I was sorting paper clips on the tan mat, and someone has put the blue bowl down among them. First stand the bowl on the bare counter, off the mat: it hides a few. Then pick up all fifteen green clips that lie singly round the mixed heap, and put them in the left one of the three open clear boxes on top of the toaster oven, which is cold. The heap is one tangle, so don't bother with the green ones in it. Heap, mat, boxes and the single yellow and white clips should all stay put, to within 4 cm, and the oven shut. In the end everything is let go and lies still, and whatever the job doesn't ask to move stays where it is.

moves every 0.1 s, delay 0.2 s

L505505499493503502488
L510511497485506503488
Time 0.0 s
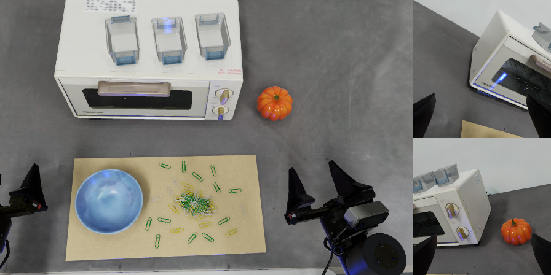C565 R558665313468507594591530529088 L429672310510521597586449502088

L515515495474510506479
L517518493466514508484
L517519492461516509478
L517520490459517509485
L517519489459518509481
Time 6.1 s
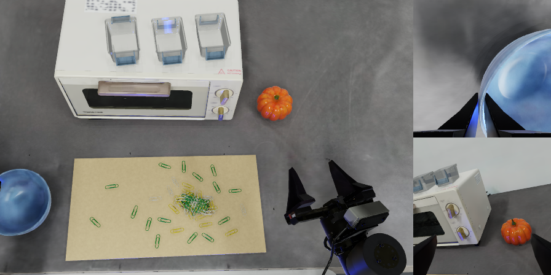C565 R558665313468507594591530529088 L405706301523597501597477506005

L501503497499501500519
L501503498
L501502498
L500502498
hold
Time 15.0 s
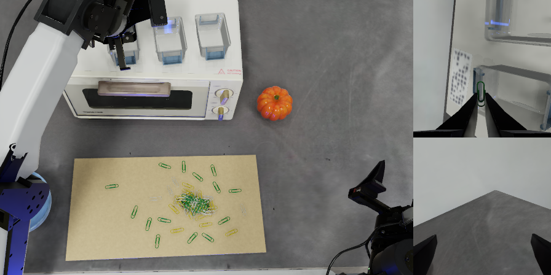C565 R600665311536507593588530464088 L471649376501579562518561423006

hold
L500505497
L499511495500499499494
L499511496
L501507499502499498494
L501505500
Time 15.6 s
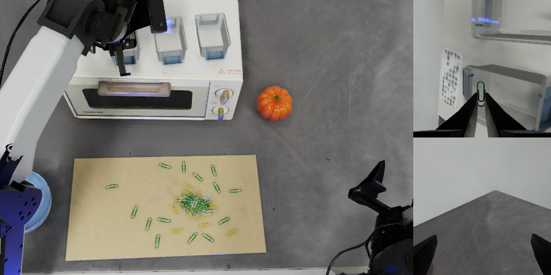C565 R600665311536507593588530464088 L471654375500580561519559422006

L501504499
hold
L500497499
L500497498
L500497498
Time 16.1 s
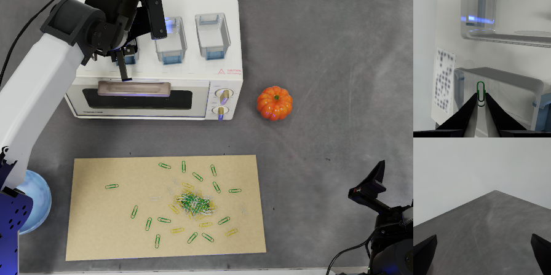C565 R600665311536507593588530464088 L471657376501579561520560422006

L500497498
L500497498
L500498498
hold
hold
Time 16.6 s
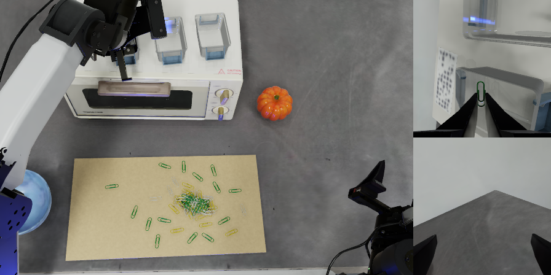C565 R600665311536507593588530464088 L471656375501579562520560423006

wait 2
L500498500500500500514
L500497500500500500506
L499486498
L499477495
L497472477
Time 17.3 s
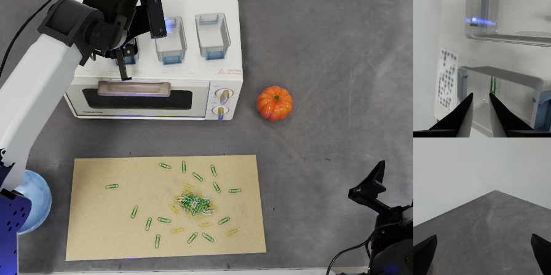C565 R600665311536507593588530464088 L471653375501578563520561423012

L495474460497500502500
L493492444493500502500
L490509436489499501500
L489532438484499501505
L490543444483499501505
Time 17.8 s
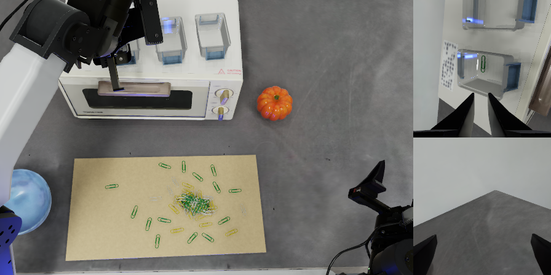C565 R600665311536507593588530464088 L470645356501582557519556419012

L491552450481499501500
L493554455480499500500
L494557460480500500500
L495559463480500500500
L496561469481500499500
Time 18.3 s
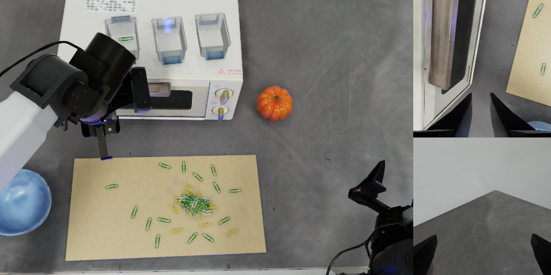C565 R600665311536507593588530464088 L465669331498596529520529406016

L497563472482500499500
L498563478484500499500
L498563483486500500500
L499551490491500499500
L500539495495500499500
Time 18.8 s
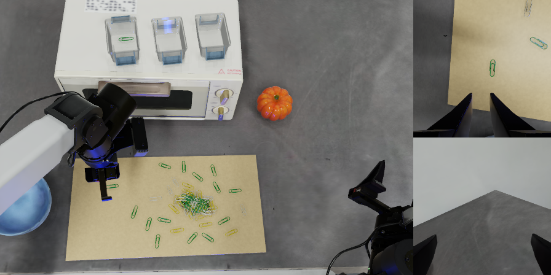C565 R600665311536507593588530464088 L463700318498600502521502402016

L501520499
L501508499
hold
L500501498
L499501498
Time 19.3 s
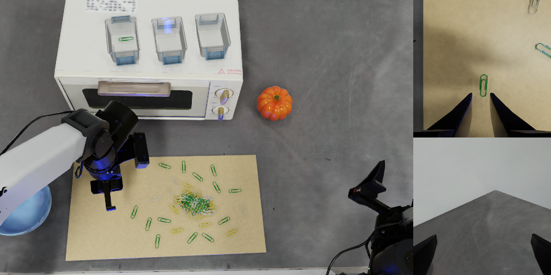C565 R600665311536507593588530464088 L463709317499600499522499402016

L499501498
L499501498
hold
hold
hold
hold
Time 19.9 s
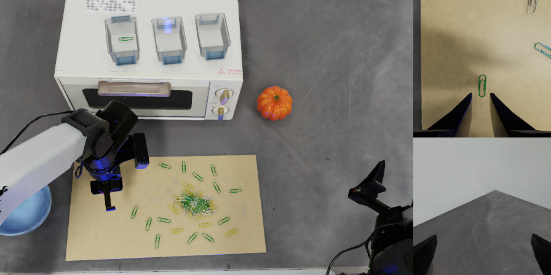C565 R600665311536507593588530464088 L463709316499600498522498402016

L499507500500502500500
L499515499500504500500
L499516499501503500500
L500513500
L501509502
L500508501
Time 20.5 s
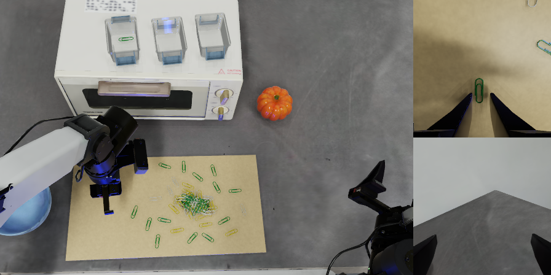C565 R600665311536507593588530464088 L462714316499600497518497402016

L500507501501500500483
L501507502501500500483
L501506497499501499494
L501506497498501499494
L501507497498500499494
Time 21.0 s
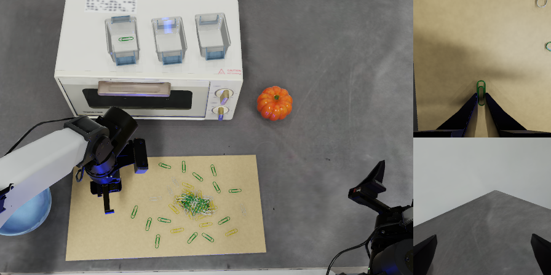C565 R600665311536507593588530464088 L462714317499600499519500402006

L501492497
L501477497
L501480497
L500489499
L500498498
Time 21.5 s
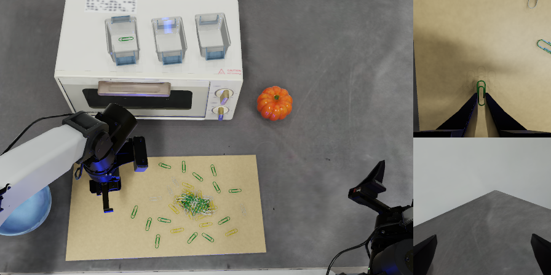C565 R600665311536507593588530464088 L463709317500600498518498402006

hold
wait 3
L500483501502500500494
L500468501503500500494
L501448506508500500494
L500438509511499501494
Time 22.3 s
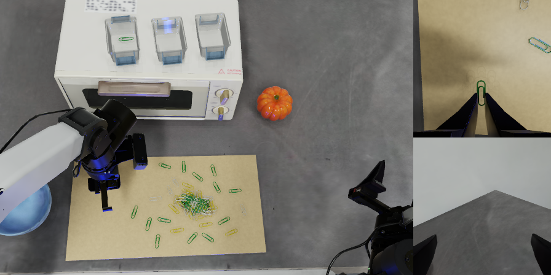C565 R600665311536507593588530464088 L463703317501600499518499402006

L500433515515499501494
L500435520517499501494
L501437528519498501494
L503439534520498501494
L504444541521498501494
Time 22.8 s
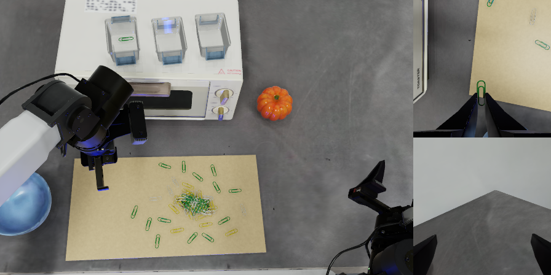C565 R600665311536507593588530464088 L465672326502597524518523404006

L506450547520498501494
L507456554519499501494
L507461560518499501494
L506474565515499501494
L507484569513499501494
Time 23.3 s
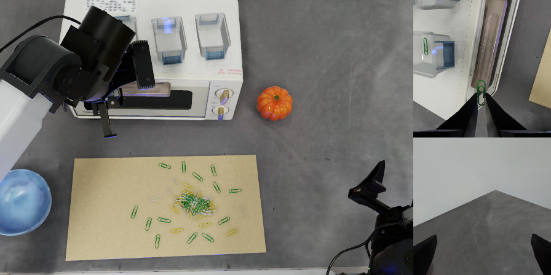C565 R600665311536507593588530464088 L469647348502585553520551417006

L506505561508500501494
L503521550504500502494
L502526532
L502524519
L502517510
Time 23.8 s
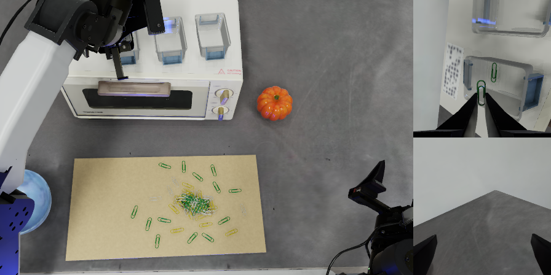C565 R600665311536507593588530464088 L470651373500579561520559422006

L501509507
L501501505
L500499505
L500499504
L500499503
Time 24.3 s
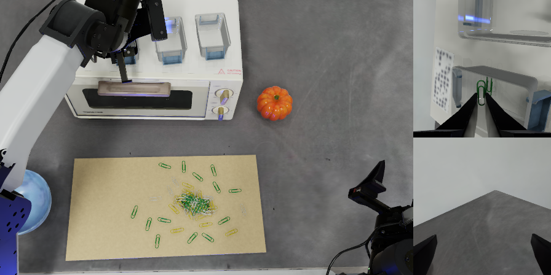C565 R600665311536507593588530464088 L471656374500579561520560422006

L499499503
L499499503
L499499503
L500499502
hold
hold
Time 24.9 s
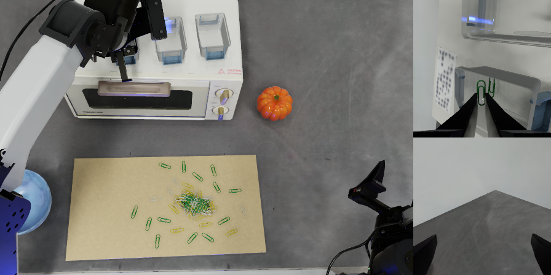C565 R600665311536507593588530464088 L471656375501579562520561423006

L500499501500500500514
L500497501500500500506
L500486497
L499477493
L500473470498499500500
L501475450496498500500
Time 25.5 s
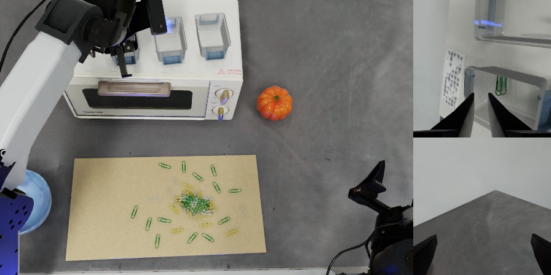C565 R600665311536507593588530464088 L471649375502577564521562424012

L503492433492491498500
L501509427489483495500
L500531428485476493505
L500540432484472491505
L500547438483468490500
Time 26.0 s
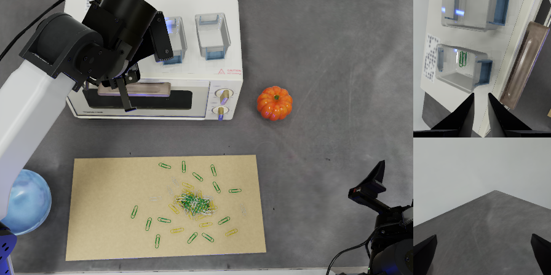C565 R600665311536507593588530464088 L474648346496585553534551421013

L500551441482466489500
L501556446482465489500
L502558449482465489500
L503561456483467489500
L504563460484468489500
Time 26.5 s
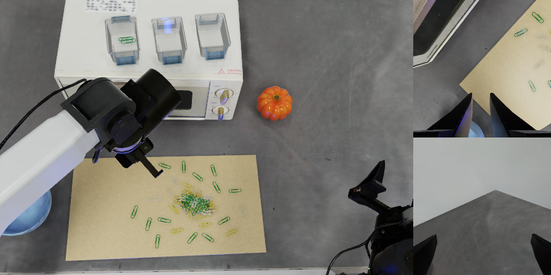C565 R600665311536507593588530464088 L474674318489597523575523438016

L505565468487473490500
L505565474489476491500
L504553485493484494500
L504541494497491496500
L502523499499496498500
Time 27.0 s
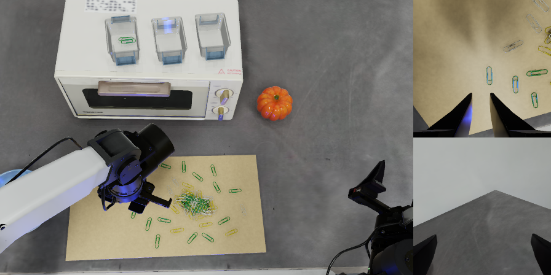C565 R600665311536507593588530464088 L475704302497600499596502470016

L500509500
hold
L497501498
L497501497
L497500498
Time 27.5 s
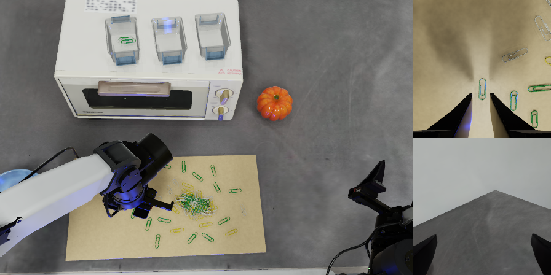C565 R600665311536507593588530464088 L476709302500600499596500473016

L498500499
hold
hold
hold
L500507498
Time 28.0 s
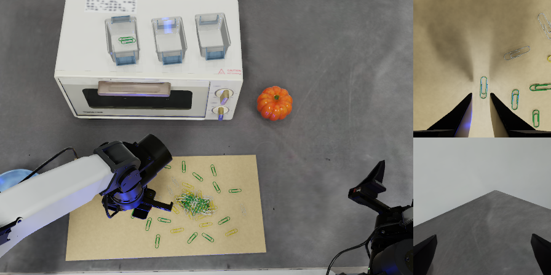C565 R600665311536507593588530464088 L476709302500600498597500474016

L501514496500502500500
L502515498
L503513500
L503509501
L502508501
L503507501501501500483
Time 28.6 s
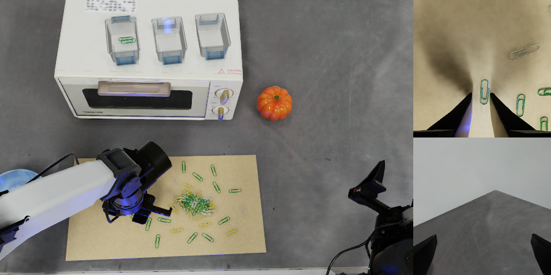C565 R600665311536507593588530464088 L475714300499600498596500473016

L503506502501501500483
L506506501500501498494
L507506501500501497494
L507506501500501497494
L507492501
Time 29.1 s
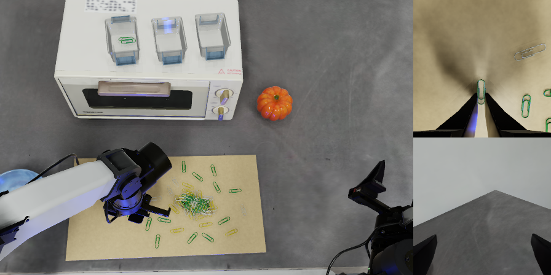C565 R600665311536507593588530464088 L474714301496600499596503473006

L507477501
L505480500
L502489499
L501498498
L502498499
L502498500
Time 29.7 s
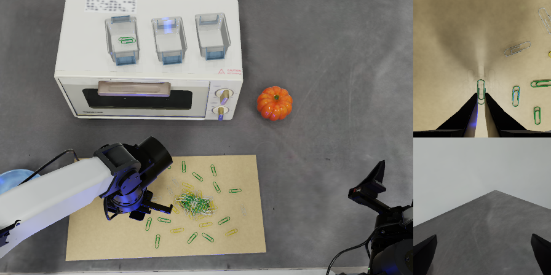C565 R600665311536507593588530464088 L476709301499600499596501473006

L502498500
L502498500
L502499500
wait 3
L500485501501501501494
L500470502502503501494
L498451507506509503494
L495440510509514507494
